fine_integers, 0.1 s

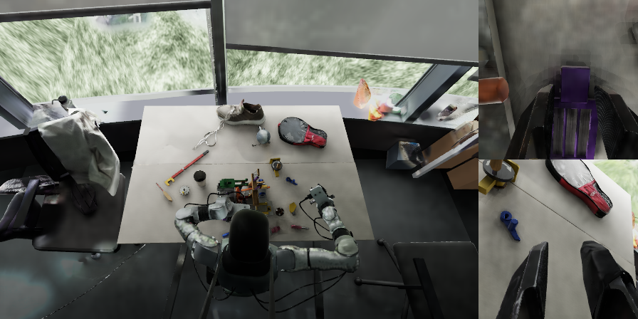R 313 -290 156, 89 17 -43, 39 -79 48, 25. L 196 46 15, -2 -33 -94, -100 1 2, 30. Camera -92 37 1154, 46 1 -89, 7 -100 2
31259,-29034,15634,23283,9183,15551,2529,19628,4595,1521,20275,-20355,3203,3008

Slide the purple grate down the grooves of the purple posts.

31258,-29046,15657,23291,9189,15539,2528,19807,4498,1523,20319,-20445,3364,3132
